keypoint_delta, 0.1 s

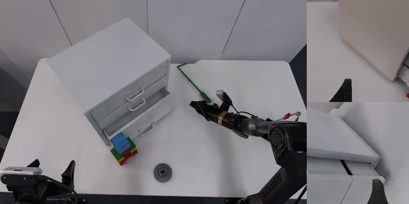R 180 780 403, -58 52 62, 61 79 -9, 49. L -289 599 122, 4 51 86, 100 -1 -3, 99. Camera 892, -1 88 48, 100 1 0

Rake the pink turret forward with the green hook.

R515508517491505488512498512 L500500500500500500500500500
